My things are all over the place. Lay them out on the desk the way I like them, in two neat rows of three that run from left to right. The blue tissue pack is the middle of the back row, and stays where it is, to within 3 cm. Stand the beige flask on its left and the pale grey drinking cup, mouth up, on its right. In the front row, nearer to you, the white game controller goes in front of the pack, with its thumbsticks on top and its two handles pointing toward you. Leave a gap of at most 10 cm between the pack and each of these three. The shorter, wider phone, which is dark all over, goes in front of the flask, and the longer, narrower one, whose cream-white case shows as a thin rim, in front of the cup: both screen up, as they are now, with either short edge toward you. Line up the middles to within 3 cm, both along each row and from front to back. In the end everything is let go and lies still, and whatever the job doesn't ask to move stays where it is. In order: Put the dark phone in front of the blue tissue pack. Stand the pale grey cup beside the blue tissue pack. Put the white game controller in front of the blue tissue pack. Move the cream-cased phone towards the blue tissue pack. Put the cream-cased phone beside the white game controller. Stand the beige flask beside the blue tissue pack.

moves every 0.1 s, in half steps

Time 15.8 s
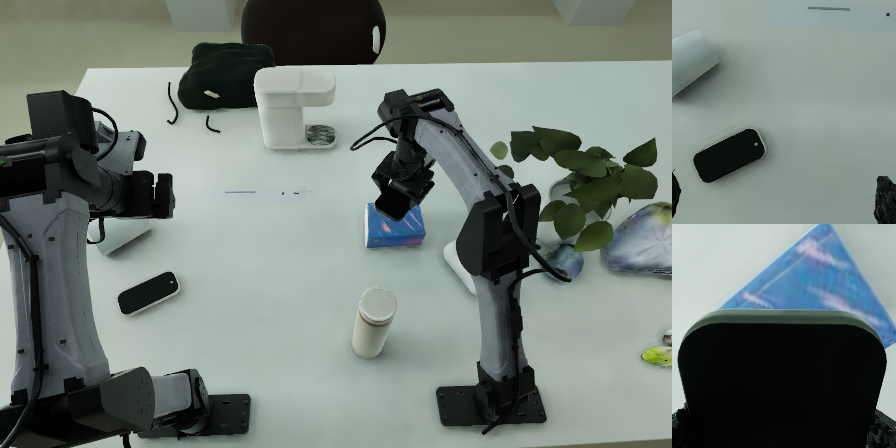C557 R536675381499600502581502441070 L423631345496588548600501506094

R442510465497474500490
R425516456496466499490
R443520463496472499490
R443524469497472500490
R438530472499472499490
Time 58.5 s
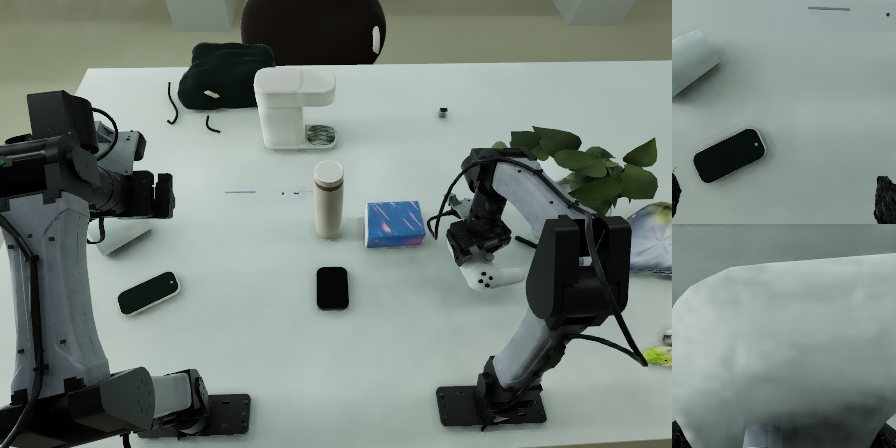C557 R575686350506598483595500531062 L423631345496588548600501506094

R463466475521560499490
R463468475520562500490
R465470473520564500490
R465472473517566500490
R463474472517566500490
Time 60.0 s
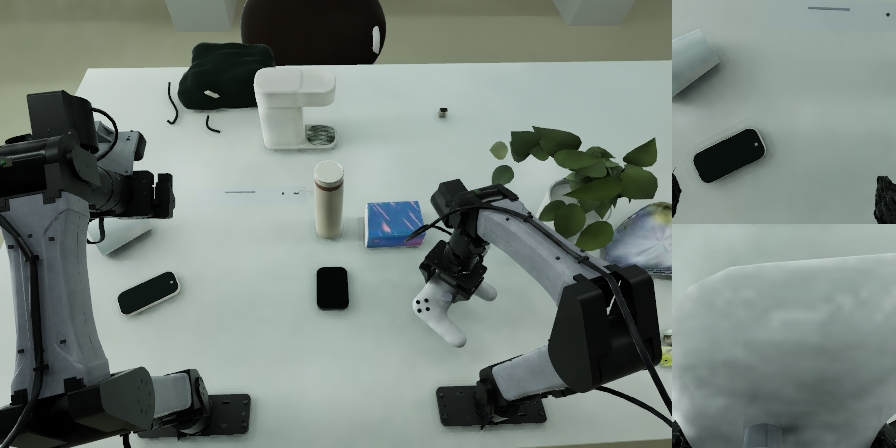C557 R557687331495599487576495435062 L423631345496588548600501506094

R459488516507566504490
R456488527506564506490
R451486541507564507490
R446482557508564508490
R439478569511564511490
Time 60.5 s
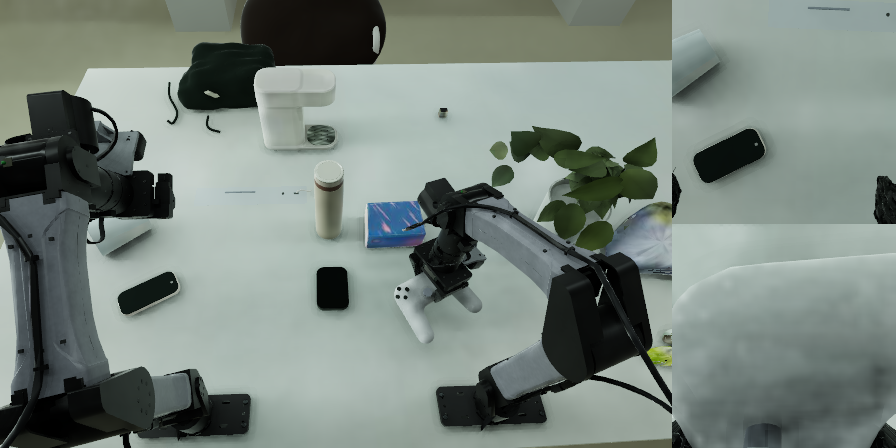C557 R550688335490599488546494411062 L423631345496588548600501506094

R438476576513564513490
R442482578510564513490
R443484579510564513490
R451500572510556510490
R458512562510546510490
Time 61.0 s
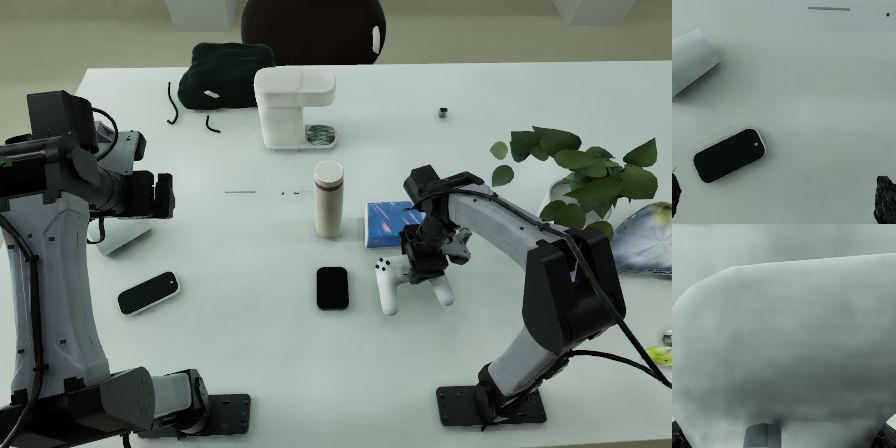C557 R542692346485599493514495401062 L423631345496588548600501506094

R466508545508532508490
R475510531510522507490
R480510520510514507490
R484514510508508506490
R487516504504506504490
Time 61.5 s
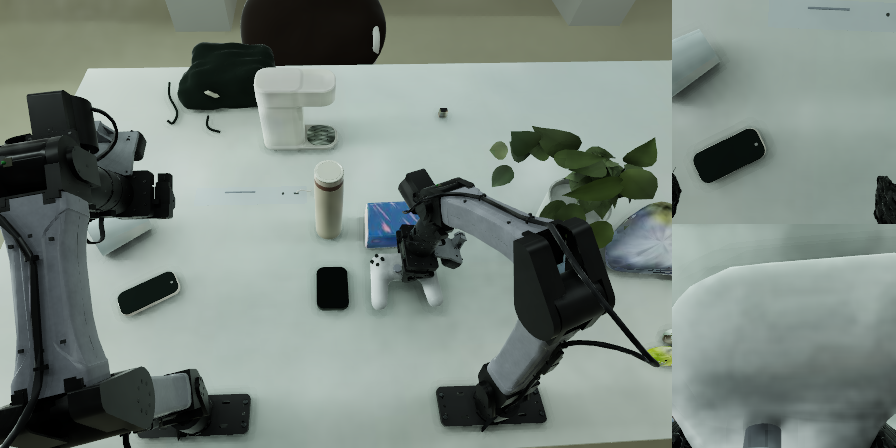C557 R541697349484599496504497400062 L423631345496588548600501506094

R487510507504506504490
R486506508506504506490
R487504507506504506490
R487506504504504504490
R489506503504504504490
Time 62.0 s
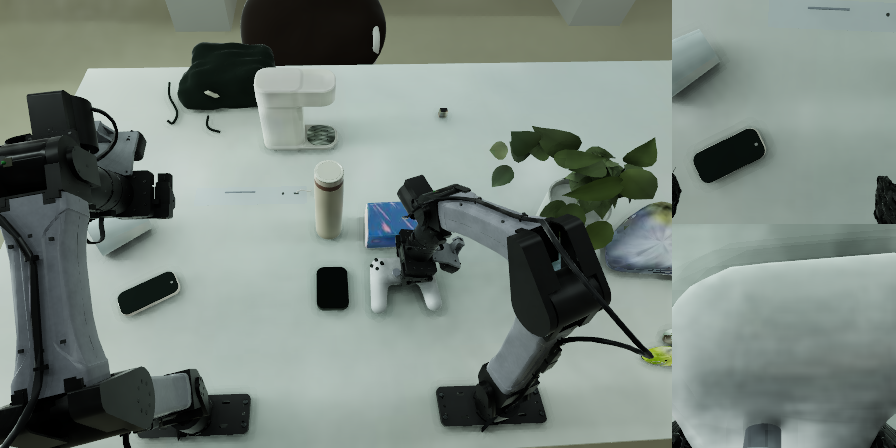C557 R541701348483599496504497400062 L423631345496588548600501506094

R489502503504504504490
R490500501504504504490
R493498501
R493496501
R493496501
R494496500
R494496500
R494496500
R494496500
R494496500
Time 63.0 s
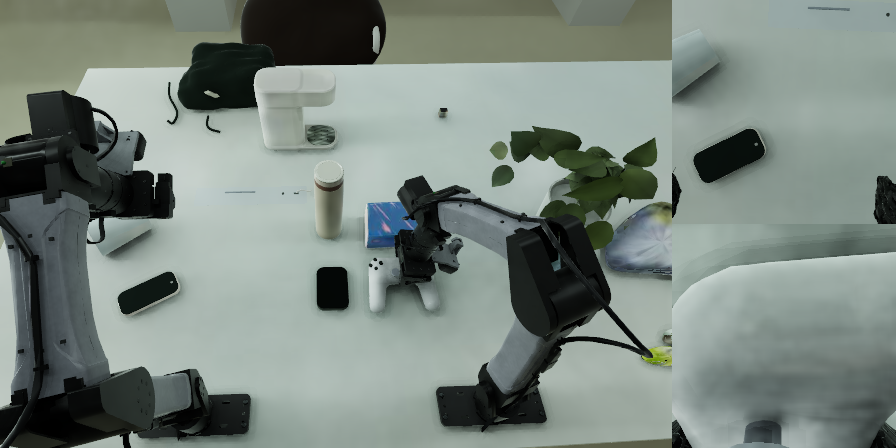C557 R540701349482598497504497400062 L423631345496588548600501506094

R494496500
R494496500
R496496501
R497496500
R497496500
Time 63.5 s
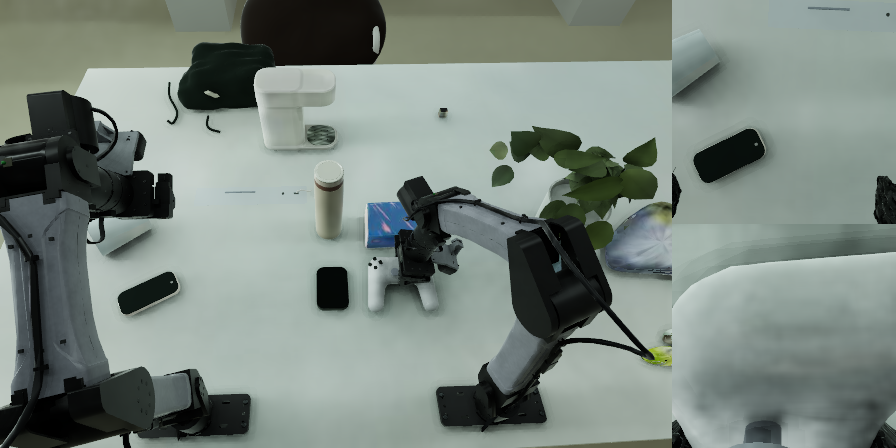C557 R540701349482598498502498400062 L423631345496588548600501506094

R497496500
R497496500
R497498500
R497498500
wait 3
R497504500
R497510500
R497510500500498500526
R497510500500498500526
R497508500500498500523
R501504504
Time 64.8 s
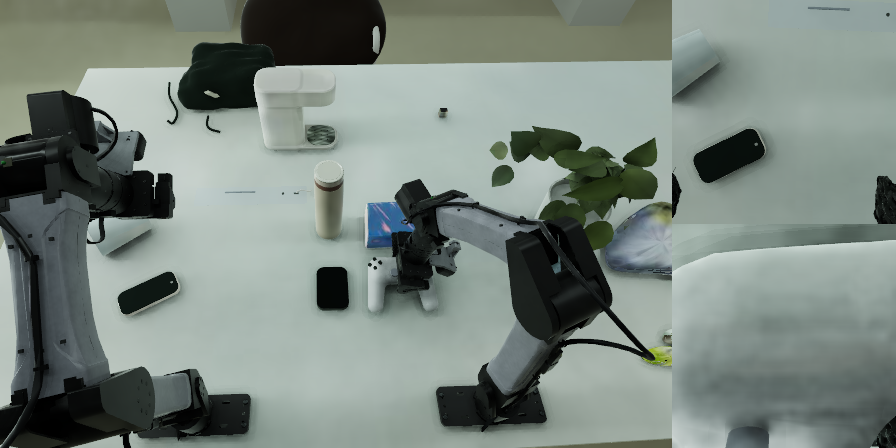C557 R539702348481598498503499400087 L423631345496588548600501506094

R504502507
R506502506
R511472503 L494512503496504504500
R516444501 L490526504493510507500
R514432500 L489530506490512507500
R518410501501498499500 L480542511487518513500
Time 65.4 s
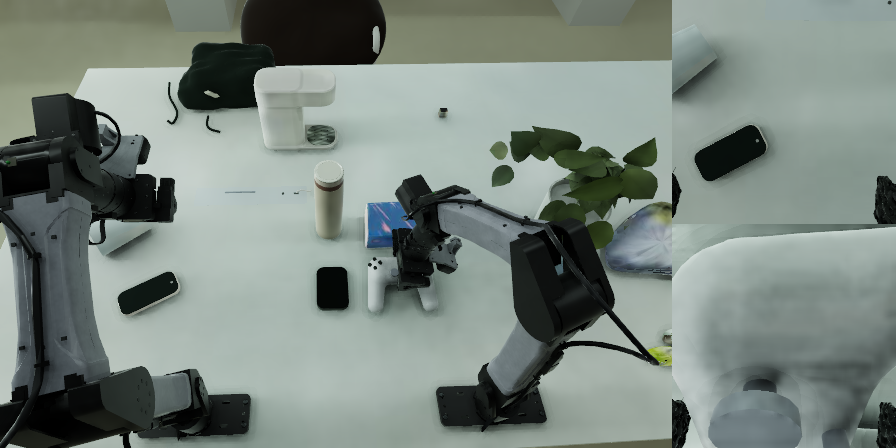C557 R538699348481598498503499400087 L423633344497589546600502503094

R525400497 L469546517487522518500
R535394493500494497507 L465558513483528520500
R541392487500492494507 L465560510482530521500
R540404483500490494500 L469552508484528518500
R548430480503478489500 L467556504482534518500
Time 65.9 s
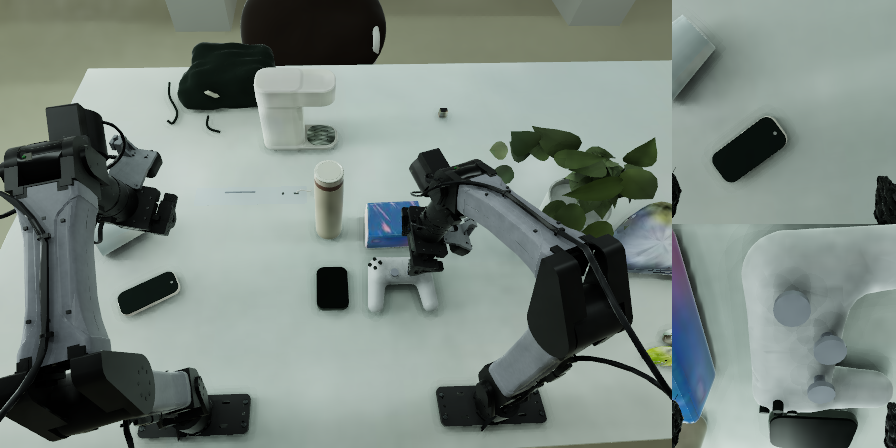C557 R541681350480598502505503400093 L419642345496593536598510485094

R558454479508466483500 L463564503480538520500
R562468483513456482500 L459576499476544518500
R565472489518452479500 L458582494473548518500
R568474489520450477500 L455580494475550517500
R571476486518448476500 L455580492476552516500
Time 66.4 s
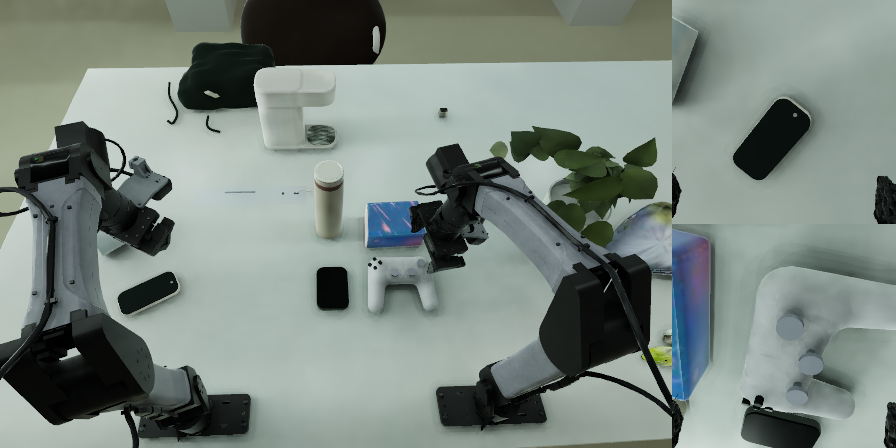C557 R548676349483598507528511405093 L413656344496597523590514459094

R572472490518448473500 L452580489475552514500
R569468493518448473500 L452580486475554511500
R566466499521450473500 L455580483475554508500
R565466503523450472500 L458578480475556506500
R558468507524456473500 L463578477476554501500
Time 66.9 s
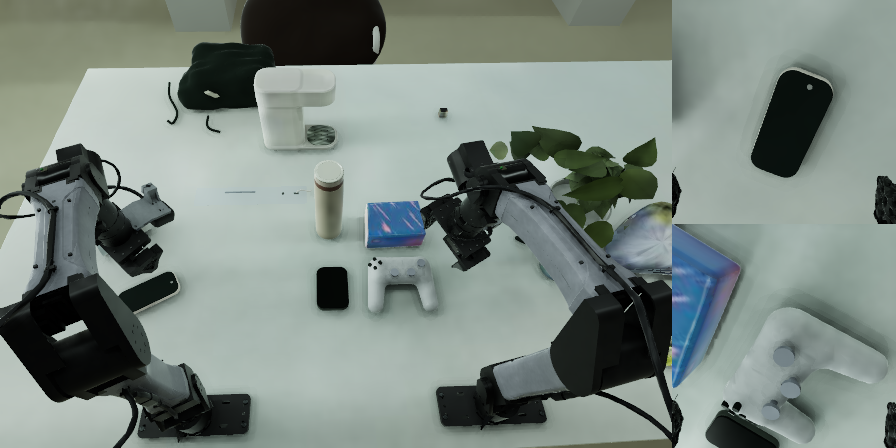C557 R556671350488598516554520418093 L406670342497599510574510433094

R549472510523462475500 L467572476479552499500
R542478511520470477500 L475560477482542499500
R538482513517476480500 L483552477484534499500
R535482513516482482500 L492546480487528499500
R533482516514486483500 L494544477489522497500
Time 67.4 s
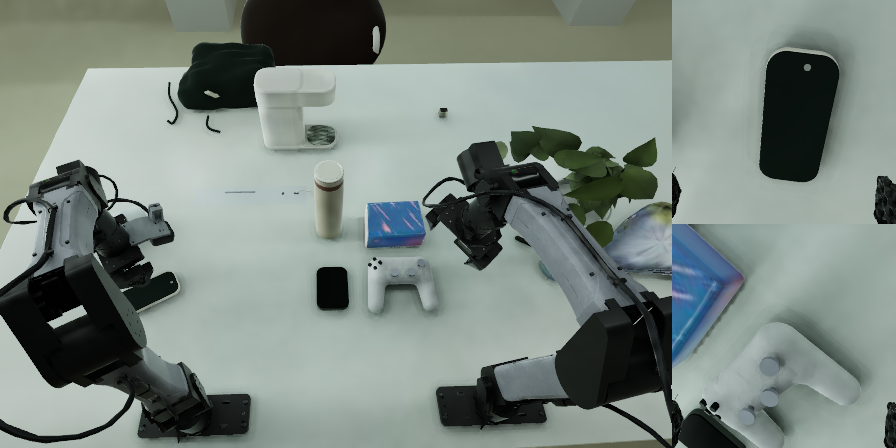C557 R560670349491598520568521429093 L402679340498600505557505418094

R530482516516490484500 L494540480489516497500
R528482517514492486500 L494536480489514497500
R527480516516494487500 L496532482489510497500
R521486516513498490500 L497526480489508497500
R516490516510500493500 L499520482492504497500
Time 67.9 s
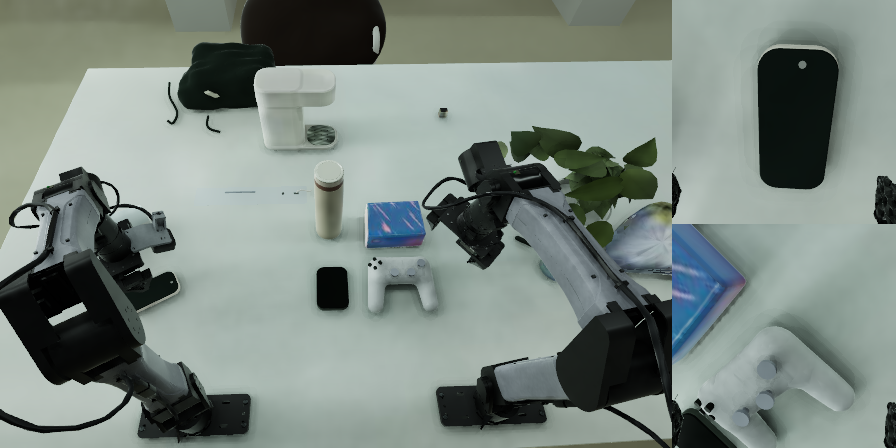C557 R560669350492597521571521433093 L401683340498600504551505414094

R513496516506502494500 L500518480492502497500
R513494516506502494500 L500518480490502496500
R513494516506502494500 L500514480489502497500
R513494516506502494500 L500514480490500499500
R513494516506502494500 L501514482490500499500
R513494516506502494500 L501514482492500497500
R513494516506502494500 L501514482490500496500
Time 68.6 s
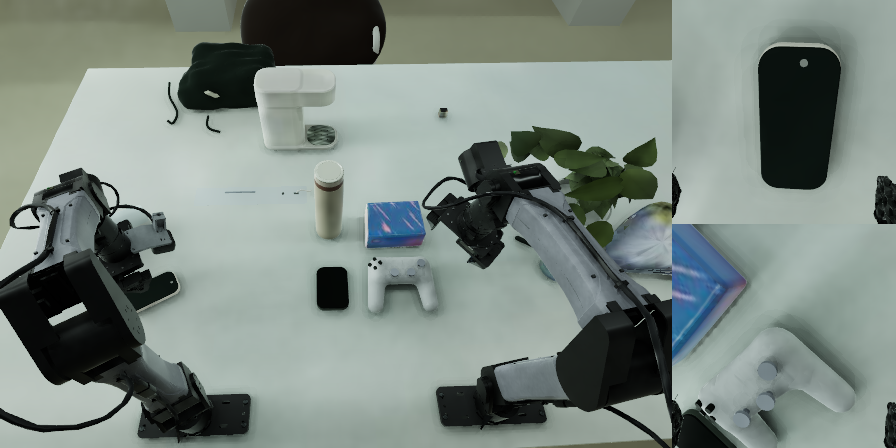C557 R560669350492597522571521432093 L401683340498600504551505414094

R511494514506502494500 L503514480490500496500
R508494511504500496500 L503514480490500496500
R506494508 L503514480490500496500
R504494507 L503514480489500497500
R503492506 L501514479489500497500
R503492506 L501512482490500496500
R503492506 L503512480492500497500
R503492506 L504512482492500497500
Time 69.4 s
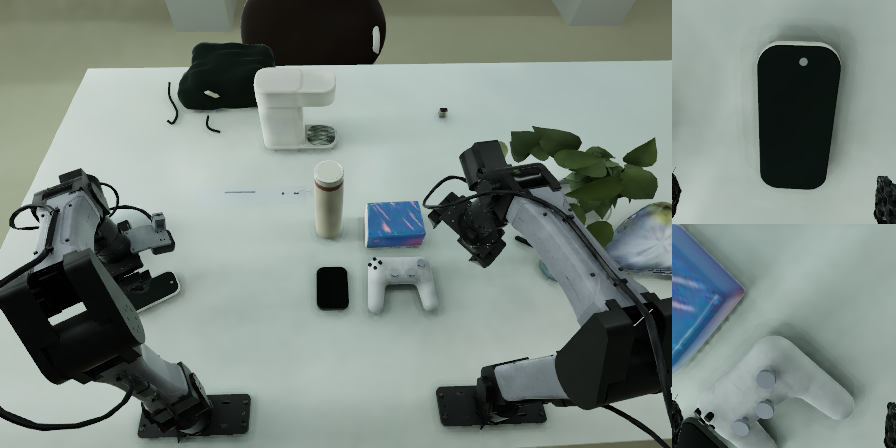C557 R561669351494597522570520432093 L401684340498600504551504414094

R503492506 L504512482492500497500
R501492507 L503508486492502497500
R501494507 L503508486492502497500
R501496504 L503508486492500497500
L503508486492500497500
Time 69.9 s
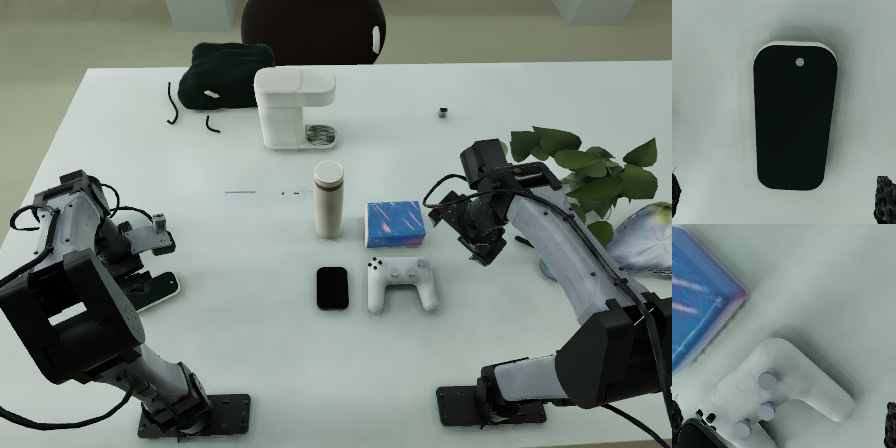C557 R562669351494597523571520432093 L401684339498600503551504414094

L503508486492500497500
L503508486492500497500
L503508486492500497500
L503508486492500497500
L503506486493500499500
L503504486494500497500
L504502487
L504502487
L506502489
L506502489
L506502489
L506502489
L506502489
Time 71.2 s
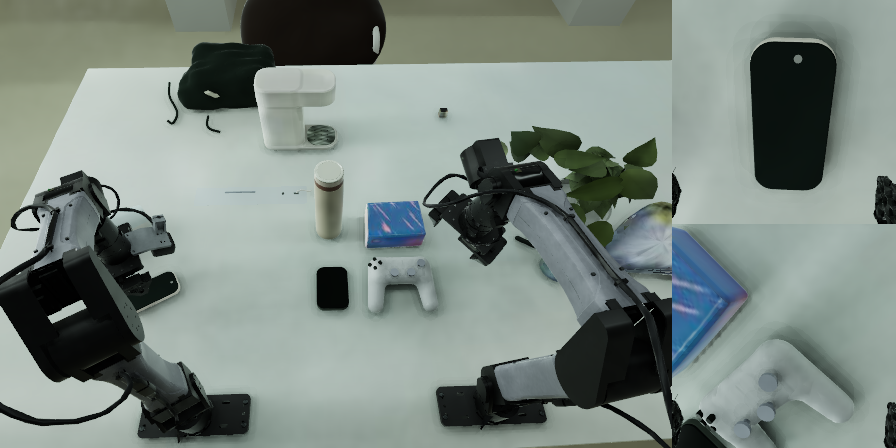C557 R562669352494597524571521433093 L401685339499600502551502414094

L504502490
L503502492
L503502494
L501502496
L503502497
L503502497
L503502497
L503502497
L499522493
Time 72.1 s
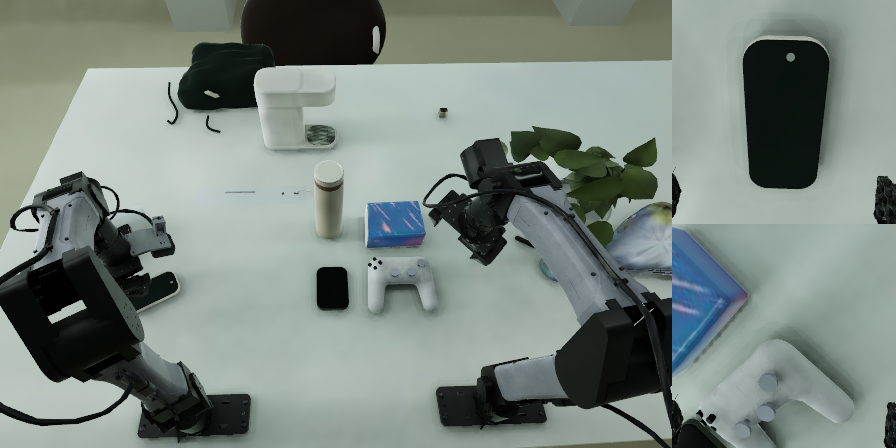C557 R562669352494597524571521433093 L401685338499600501551501414094

L494542489
L492560492
L484564507506500503500
L483556520510502507500
L482550527511502508500
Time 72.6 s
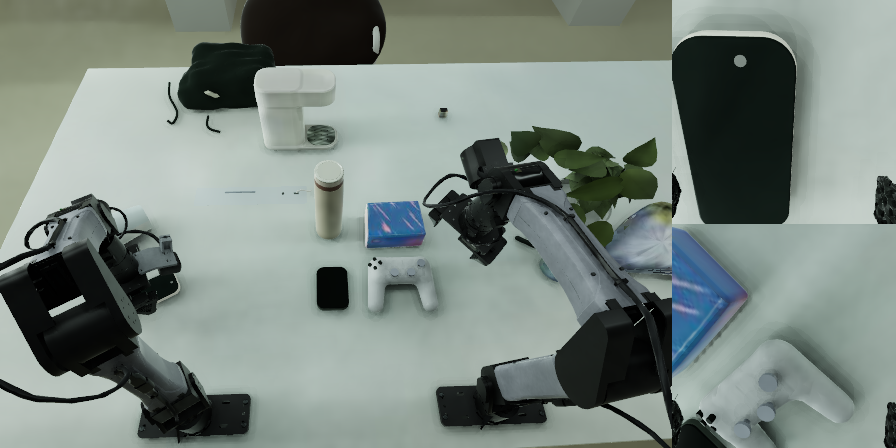C557 R562669352494597524571521433093 L402696333503600494551493414094

L483542528514502508500
L483538528513500507500
L484532527511500508500
L483526525510500507500
L486522523510500507500
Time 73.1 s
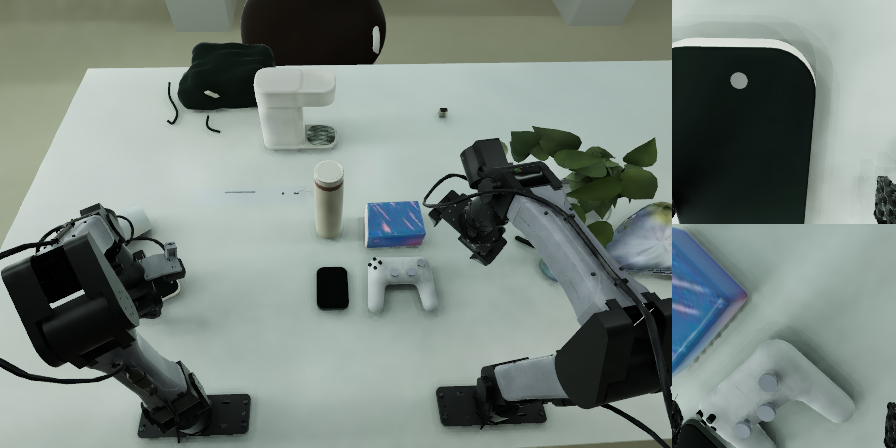C557 R562669352494597524571521433093 L402704333502600496551495414094

L487520521510500507500
L489518520508500506500
L489522520508500506500
L490514518508500506500
L490508518508500506500
L490508518508500506460
L490508518508500506460
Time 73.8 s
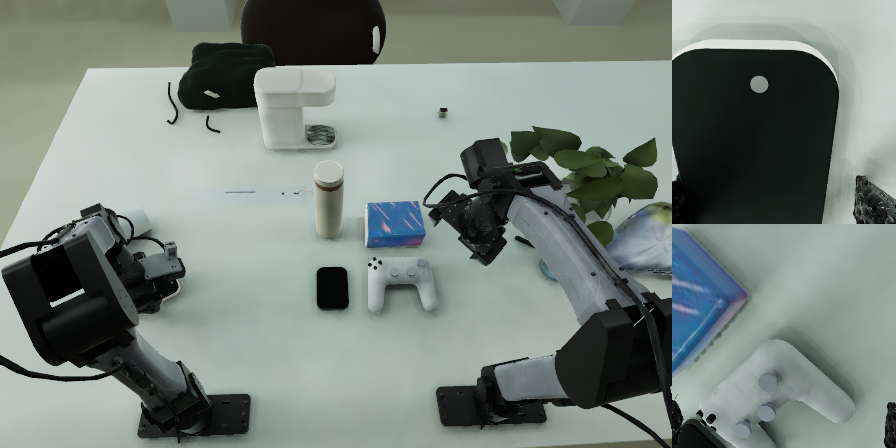C557 R562669352494597524571521433093 L401704335501600498551497414075

L493506513507500504460
L496506510506500503460
L496506510506500503460
L496506510506500503460
L496474510506500503490
L496442507506500503490
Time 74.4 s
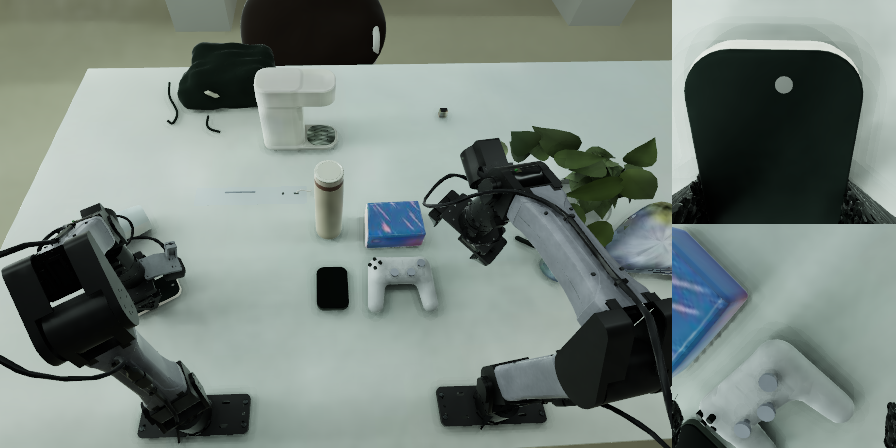C557 R562669352494597524571521433093 L401704335501600498551498414059

L497414506506500503490
L496384507507500504490
L496376507508500506490
L500384500507500504490
L504426496
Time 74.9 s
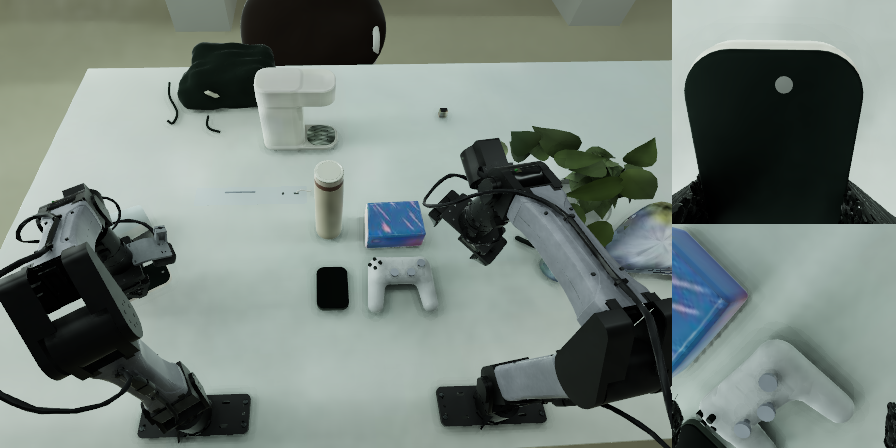C557 R562669352494597524571521433093 L400690336500600499551500414059

L506458494
L503480500
L497486506
L496490510
L496490510
L496490510
L497490508
L496490510
L496490510
L496490510
L496490510
L496490510
L497490508
L497490508
L497490508
L497490508
L497490508
L518484510504496504490
L541478510507490504490
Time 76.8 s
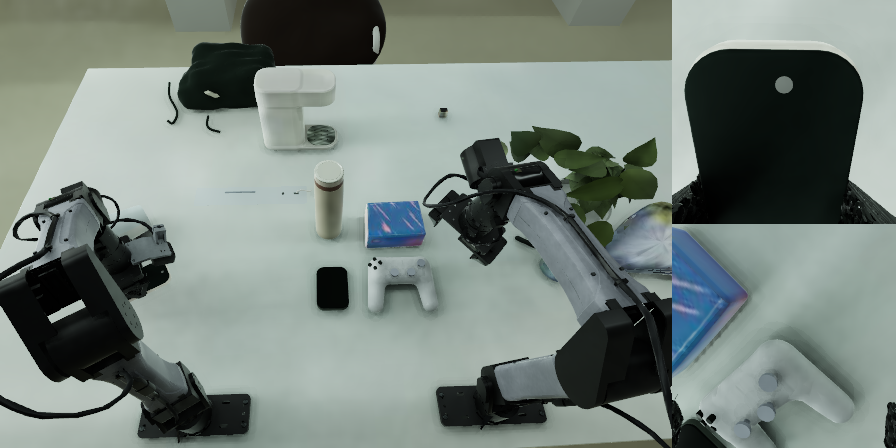C557 R562669352494597524571521433093 L401688335500600498551499414059

L566480510506484503490
L586486504504478501490
L564494499500480500490
L565500497499476499490
L569500499501474499490
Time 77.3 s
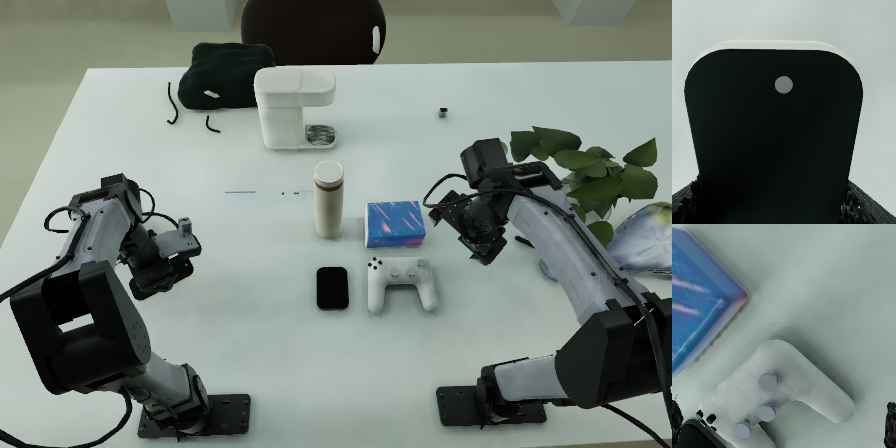C557 R562669352494597524571521433093 L414687338499600500556501417059

L578500496501474499490
L586500499504476499490
L585502500506474500490
L588506500506472500490
L589506499507472499490
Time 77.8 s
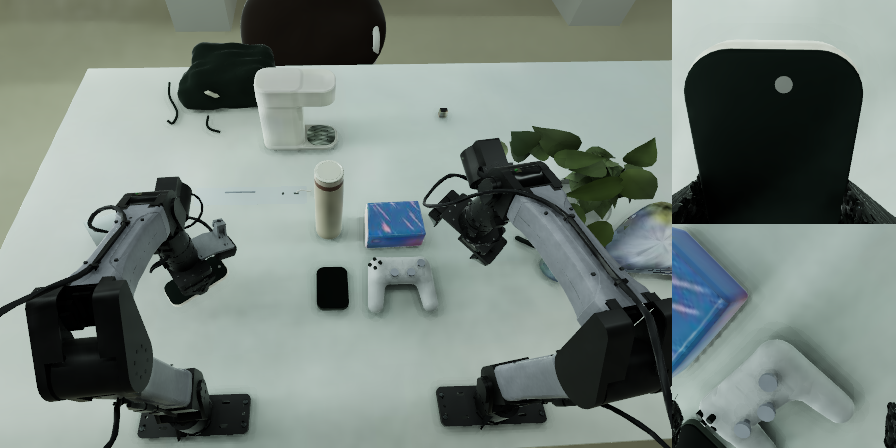C557 R562669352494597524571521433093 L430688337499600500562501421059

L586504499507472499490
L586504496507472499490
L557502500507476499490
L558502496506476497490
L565502494506476497490
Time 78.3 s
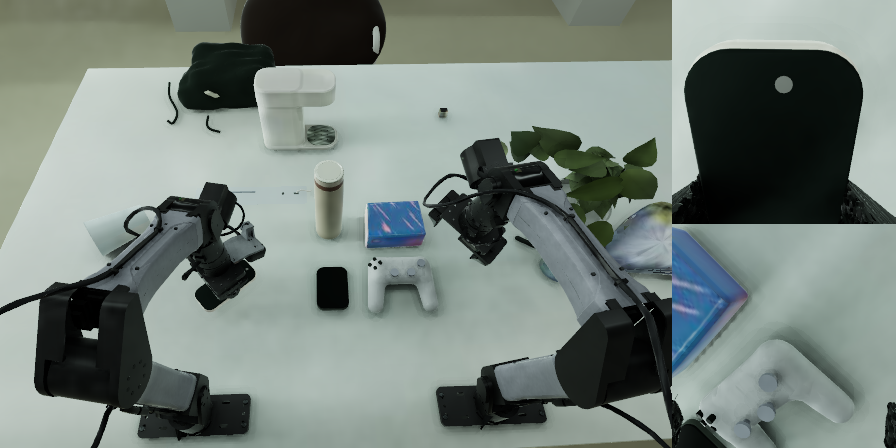C557 R562669352494597524571521433093 L447690335498600500569501428059

L583502490503478497490
L593502486503480497490
L589504484501474499490
L583504487500474497490
L569522490499474499490
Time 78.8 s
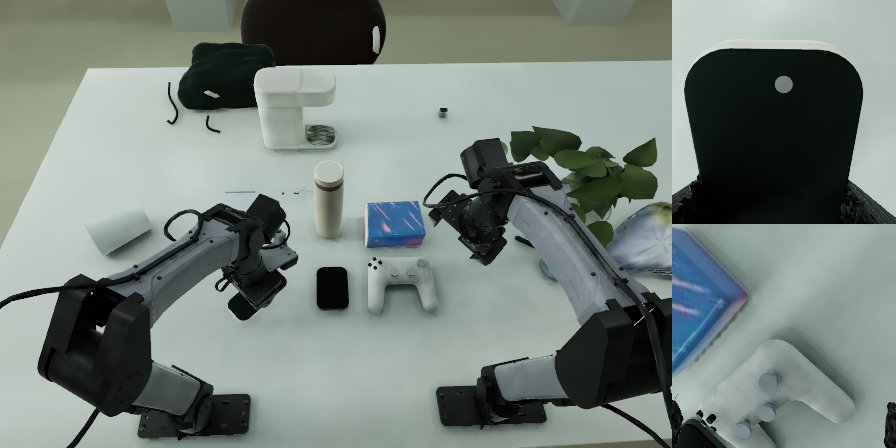C557 R562669352494597524571521433093 L463691330498600500573501432059

L555534496499478499490
L542536500501482499490
L527542501501486499490
L516544501501488499490
L508542503499492499490
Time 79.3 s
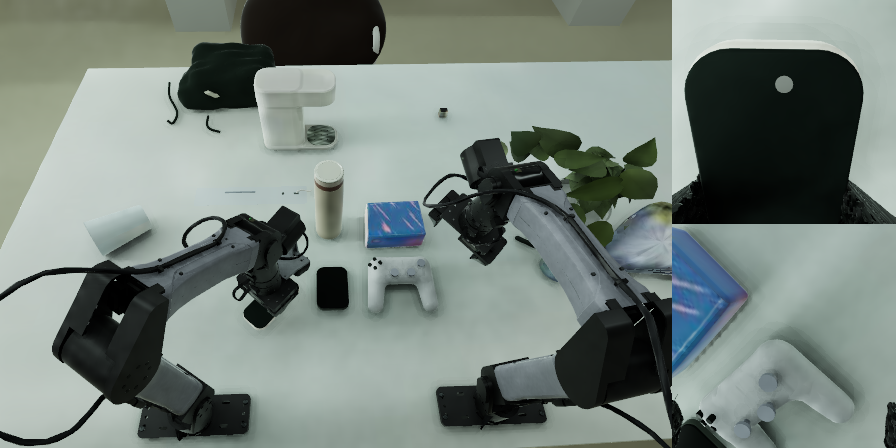C557 R562669352494597524571521433093 L469696329498600499577501437059

L510536504500494497490
L510530504
L508524503
L507524501
L507526501
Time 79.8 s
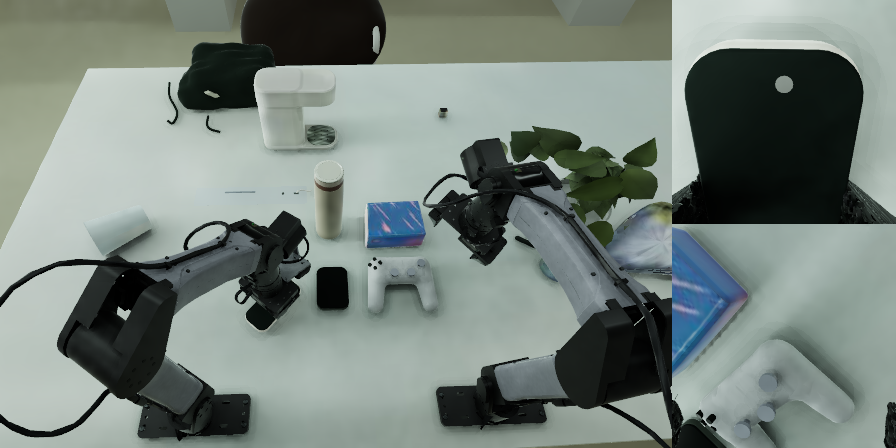C557 R562669352494597524571521433093 L469700329499600500578501437059

L506530500
L506526500
L506518500
L506512503
L506512500
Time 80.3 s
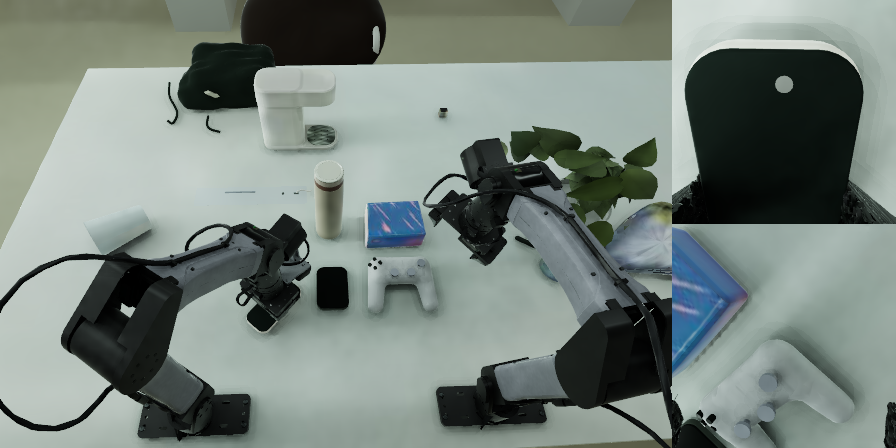C557 R562669352494597524571521433093 L469702330499600500578501438059

L504512499
L504512499
L503512497
L503512497
L503512497
L503510497
L503510497
L503510497
L503508497
L503508497
L503508497
L503508497
L503508497
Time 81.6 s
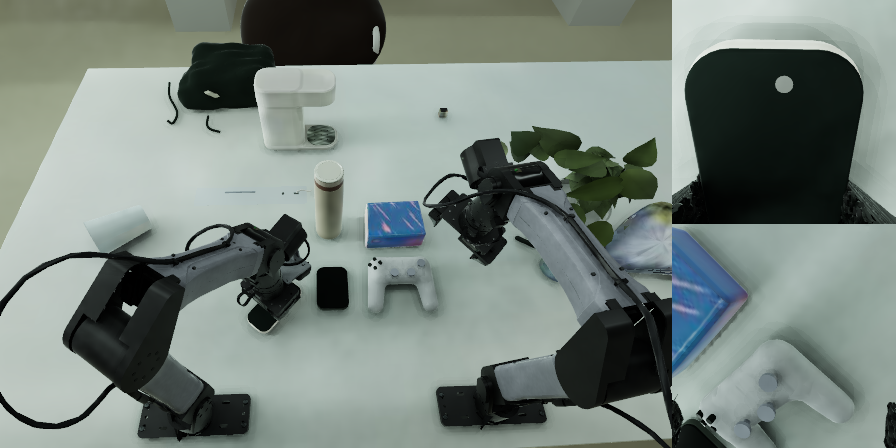C557 R562669352494597524571521433093 L470703330499600500579501438059

L503506497
L503502497
L503500500
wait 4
L504504499
L504510499
L504508499501502499526
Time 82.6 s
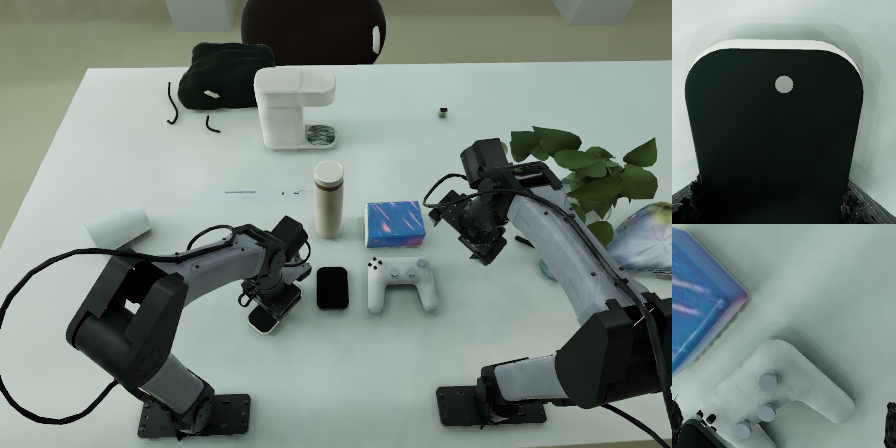C557 R562669352494597524571521433093 L470704330498600500579501439060

L503506497500502500526
L501506496500500500523
hold
hold
hold
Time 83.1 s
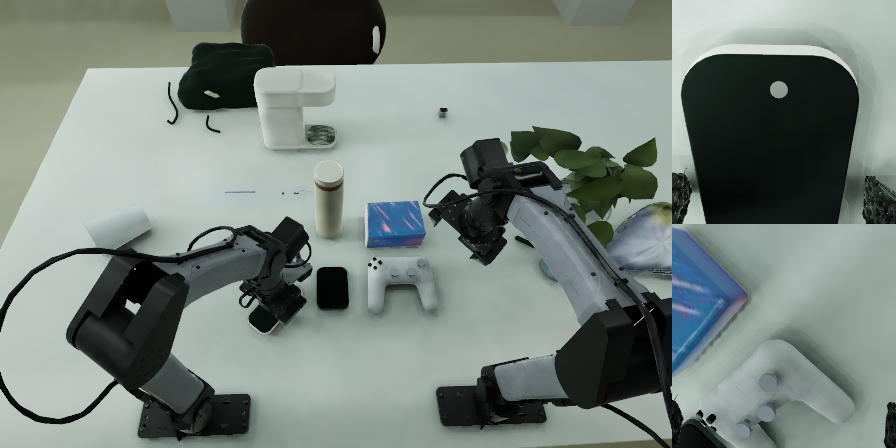C557 R562669352494597524571521433093 L470705330499600500579501439084

L497472497
L496442496
L497436497
L497414497
L493404493
L470402493500490500510
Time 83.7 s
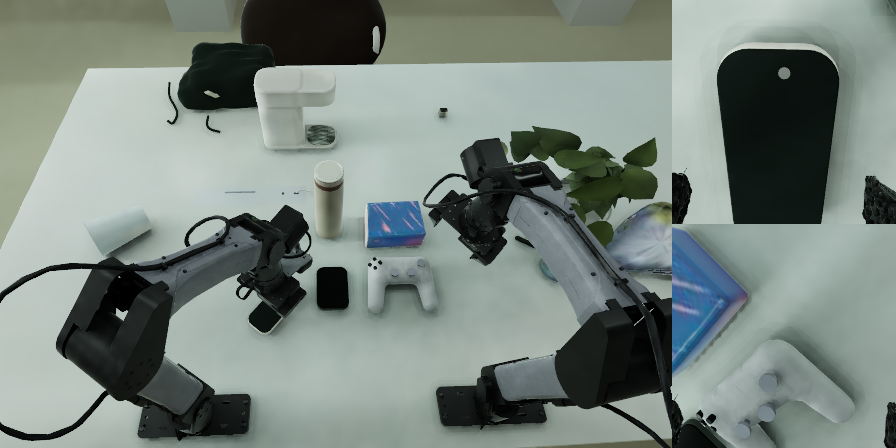C557 R562669352494597524571521433093 L471696331499600501579501439084

L451406496501482499510
L446428492499480499505
R482500490494498500500 L428450487497472500500
R465498482487496499500 L418466483496468501500
R463500480487498499500 L426474483497470500500
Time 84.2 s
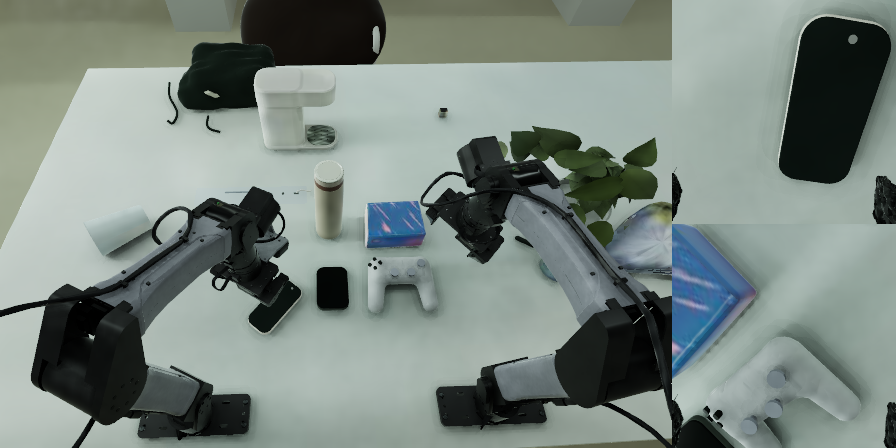C557 R559667352493597524572522434093 L460685332500600503588502453093

R445506473482498499500 L422476479497468500500
R435514466479500499500 L419478476500466500500
R448514470480500497500 L435480477500472500500
R445514470482502496500 L441478477501474499500
R439514467482502496500 L445478479501474499500
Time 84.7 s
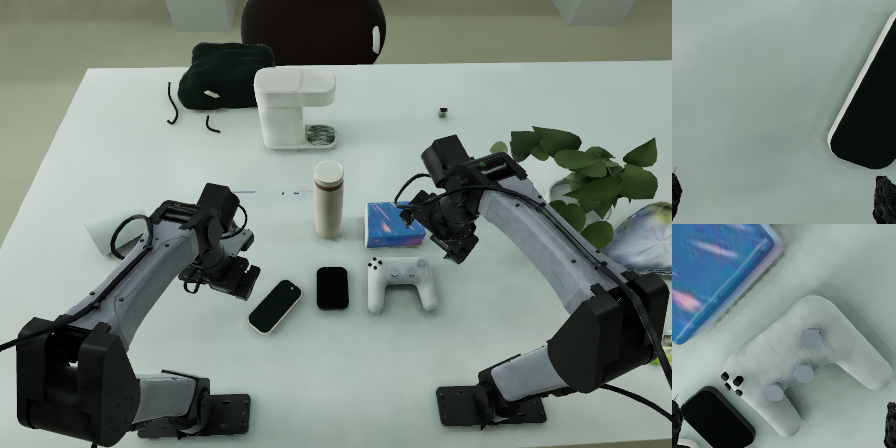C557 R546668350491598518575518436093 L447683332500600506596502472093

R429514466480502494500 L439478479500470500500
R422516465480500494500 L438476477503470500500
R426518466479504493500 L442476476503470500500
R428518465480504492500 L442474476503470500500
R428520465483504492500 L441474475503468500500
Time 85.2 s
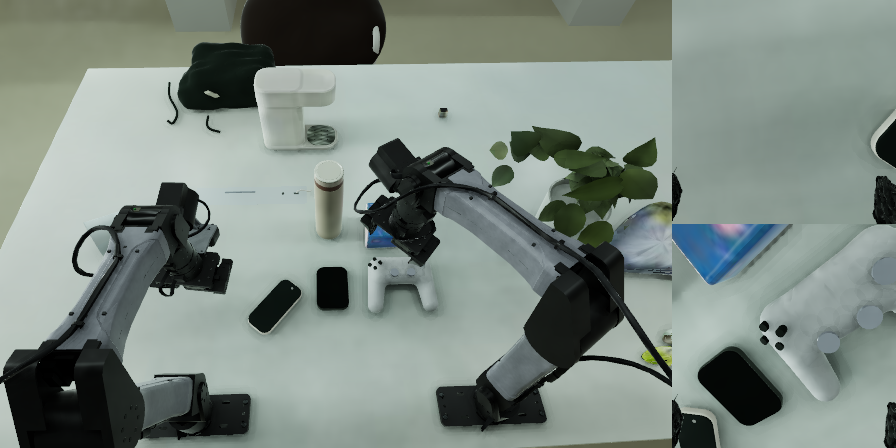C557 R528670348491599512578515439093 L435680331499600509600502493093

R428520462483504492500 L442472476504468501500
R431520465484504490500 L443468477506468500500
R429520466483506489500 L445462482510470501500
R429520466484506487500 L441456486511468503500
R432522463484506487500 L441450492513470504500
